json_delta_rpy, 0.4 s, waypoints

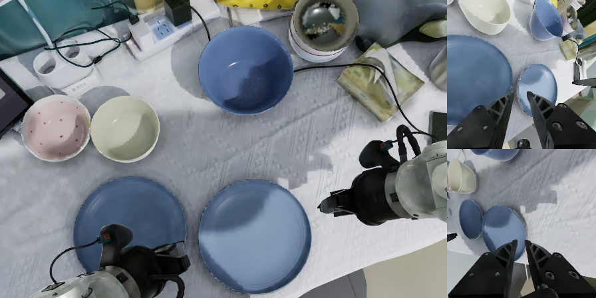R 206 -175 105, 16 49 -86, -19 -84 -51, 17. L 238 84 119, 24 -53 -81, -17 -85 50, 24. Camera 169 25 965, 22 -9 -97, -36 -93 0

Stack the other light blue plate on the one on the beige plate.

{"right": {"position": {"x": 4.6, "y": -4.8, "z": 6.9}, "rotation": {"roll": -0.5, "pitch": -0.3, "yaw": -0.1}, "grip": 0.22}, "left": {"position": {"x": 63.2, "y": 105.3, "z": -36.9}, "rotation": {"roll": -0.4, "pitch": 0.1, "yaw": -0.6}, "grip": 0.30}}
